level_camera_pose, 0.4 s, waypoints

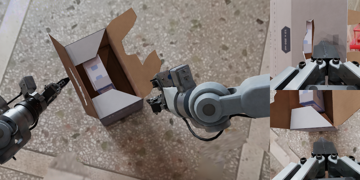R 38 1048 228, -43 88 21, 84 30 45, 0. L -198 1057 297, 48 57 67, 54 -79 29, 0. Camera 1329, 0 97 24, 100 0 0
R510762307457588521584530545000 L450764324548557567554421529000

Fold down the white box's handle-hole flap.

R522765313444582513578548540000 L466765331543564564561427531000
